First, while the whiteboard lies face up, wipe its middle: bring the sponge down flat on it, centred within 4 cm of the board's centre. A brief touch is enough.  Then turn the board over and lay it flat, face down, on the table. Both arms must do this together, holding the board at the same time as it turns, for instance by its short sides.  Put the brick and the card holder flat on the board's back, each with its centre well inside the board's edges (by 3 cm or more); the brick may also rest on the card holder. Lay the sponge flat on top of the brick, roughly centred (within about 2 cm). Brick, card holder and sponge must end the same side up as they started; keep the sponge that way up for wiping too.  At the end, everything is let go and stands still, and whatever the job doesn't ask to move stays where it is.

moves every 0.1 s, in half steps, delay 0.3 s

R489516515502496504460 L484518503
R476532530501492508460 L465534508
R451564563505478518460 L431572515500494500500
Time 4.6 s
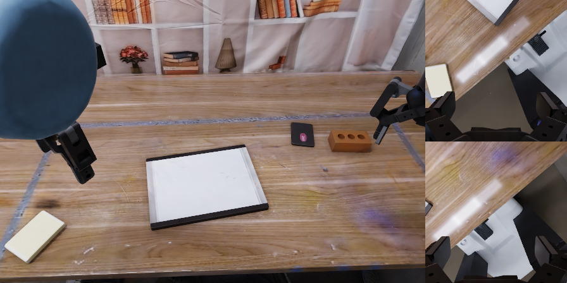C545 R573590328498600498578500438085 L448587321502600501578499437085

R434586582506468527463 L408596520498492502500
R421606599509456539478 L390620522498488502500
R417608598511450545489 L388622522498488502500
R417610598513444549500 L386626520498486502500
R417610596513442549500 L388626518496488502500
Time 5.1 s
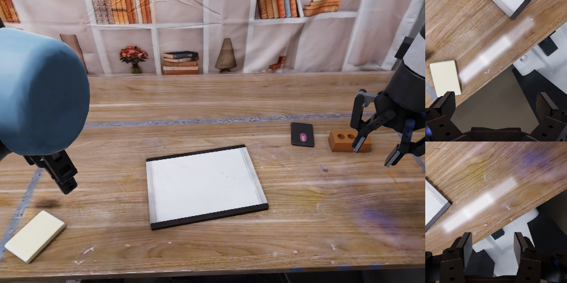C545 R564601340486599501585512450038 L436600324502600502580500440085

R419612596511444549500 L394628519496490502500
R419612596511446547500 L399628517498490500500
R423614591511452543500 L425606511498492500500
R426614587511456537500 L450584502
R445594564506470527500 L482544499
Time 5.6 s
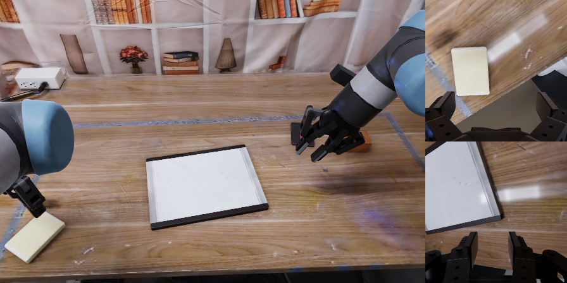C545 R546626363451587496587548490032 L412627330500600501585500447085

R463574543503480516500 L492524495
R485538515499492508500 L500506494
R492518505 L500506494
R496502498 L500506494
L500504494
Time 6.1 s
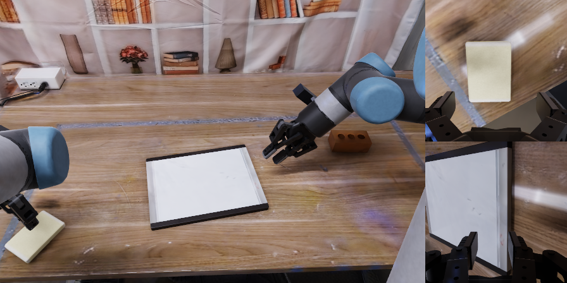C545 R534646378435575486573566515032 L403639331500600501586500450085

L500504496
hold
hold
hold
hold
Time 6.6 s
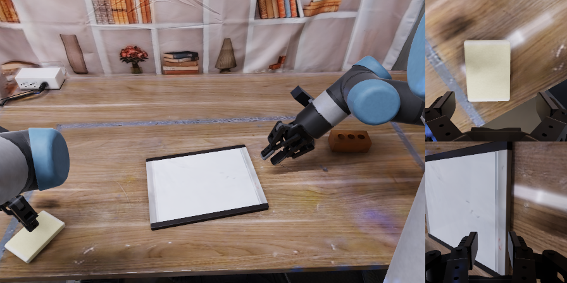C545 R534647379434574486573567516032 L403640331500600500586500450085

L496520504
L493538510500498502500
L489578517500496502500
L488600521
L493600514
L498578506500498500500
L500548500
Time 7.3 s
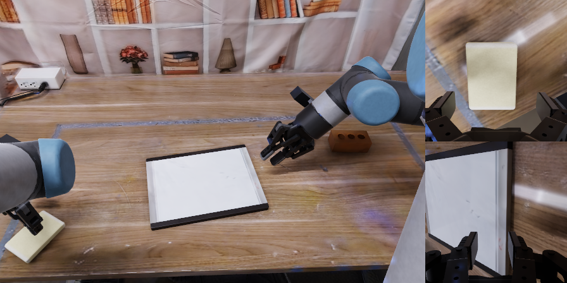C545 R533647379434574486572567515032 L402649333499600500587501451085

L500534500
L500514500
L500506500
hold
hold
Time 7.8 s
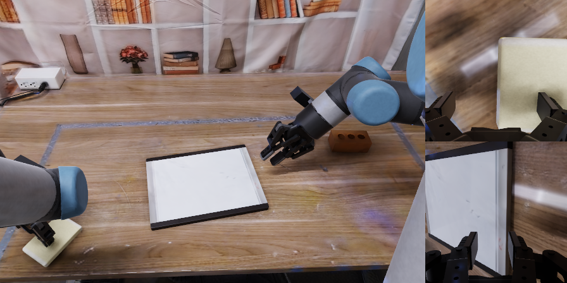C545 R533647379434574486572567515032 L401663334499600500588501452085

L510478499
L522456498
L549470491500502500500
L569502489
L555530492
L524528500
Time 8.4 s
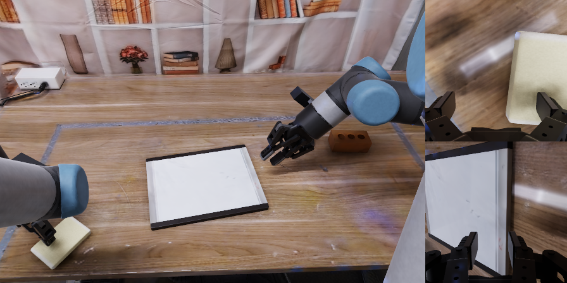C545 R533647379434574486572567515032 L404659333499600500588500452085

L502518502
L500508500
hold
hold
hold
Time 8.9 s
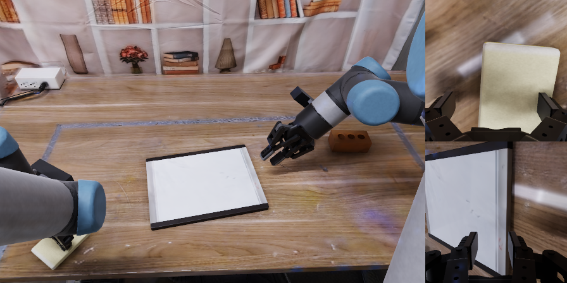C545 R533647379434574486572567515032 L411663332499600500587500451085

hold
L500484500
L500468500
L502448500500502500500
L504440502
L514442501502506500500
L524450500502510498500
L528466498502512498500
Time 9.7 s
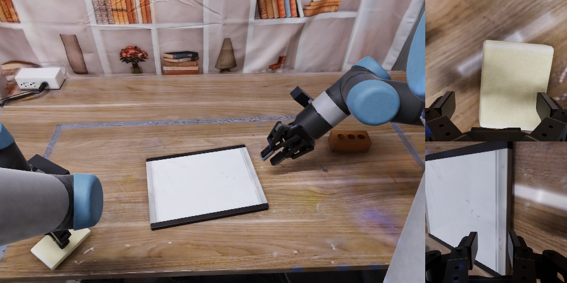C545 R533647379434574486572567515032 L412658331500600499587500451085

L526476498500510500500
L516488501
L508494503
hold
hold
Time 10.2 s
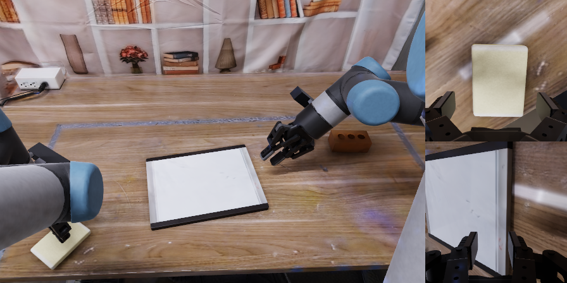C545 R533647379434574486572567515032 L416650331500600500584500446085

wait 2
L504520500
L504542500
L504562500
L502564500
L502552498
L502538498
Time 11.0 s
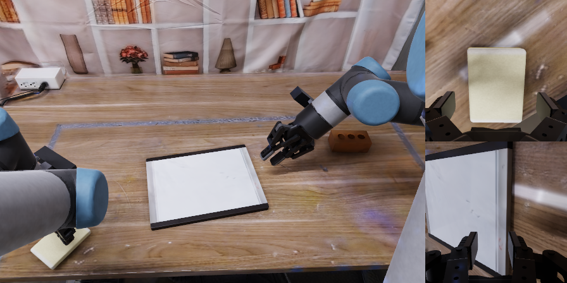C545 R533647379434574486572567515032 L417654331500600500584500445085

L500518498
L500508498
hold
hold
hold
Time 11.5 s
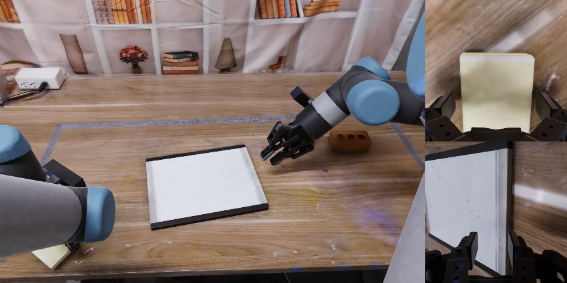C545 R533647379434574486572567515032 L417662331500600500583500445085

L500502498500500498460
L500500500500500498460
L500500500500500500460
L500500500500500500460
L500500500500500500460
L500500500500500500460
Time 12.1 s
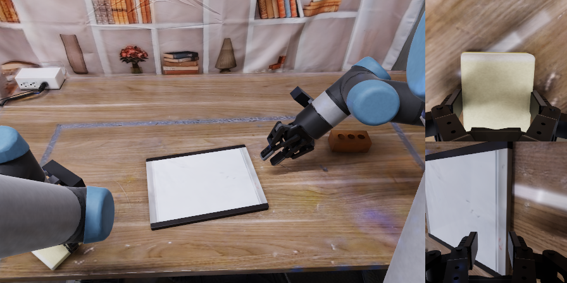C545 R533647379434574486572567515032 L417663331500600500583500445065

L500500500500500500460
hold
hold
hold
hold
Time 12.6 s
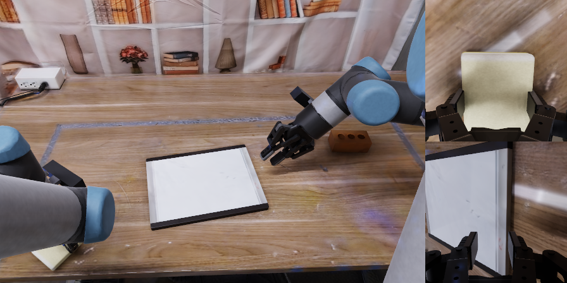C545 R533647379434574486572567515032 L417663331500600500583500445062

L504480502500498500490
L510458505500496500490
L550440528502486500490
L587440548502478500490
L621452569500468500490
L629464571500464500490
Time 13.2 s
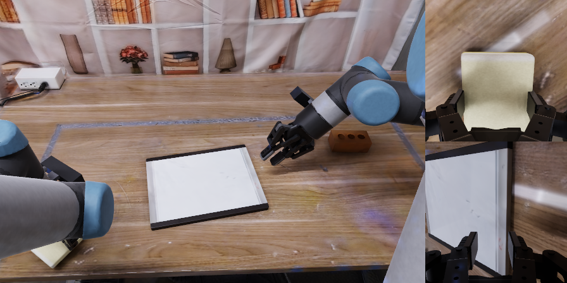C545 R533647379434574486572567515032 L419658331500600500585500447062

L637476576500458500490
L637484574500454500490
L637492576500452500490
L637498574500452500490
L639504574500454500490
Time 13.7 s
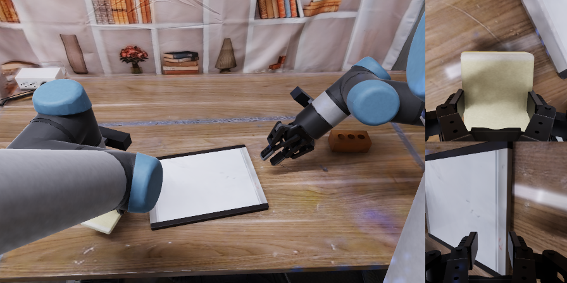C545 R533647379434574486572567515032 L445649346500600500596500471062

L637510572498456500490
L633522570498460500490
L631530569500464500490
L599542551500476500490
L568546535500484500490
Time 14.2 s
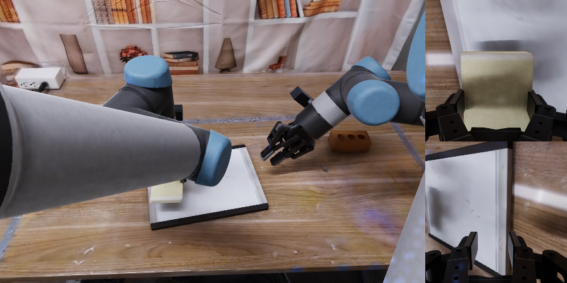C545 R533647379434574486572567515032 L476650363500600500600500507062

L527544514498494500490
L514534507
L502520500
L502512500
L500506500
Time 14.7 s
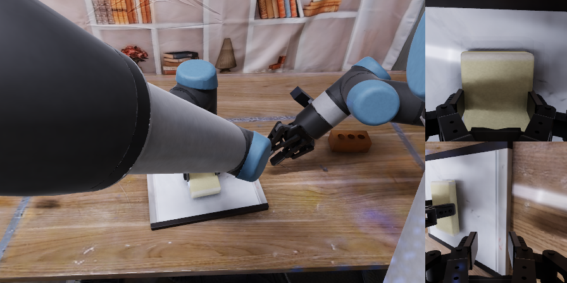C545 R533647379434574486572567515032 L492658372500600500598500522062

L500506498
L500504498
L500504498
hold
hold
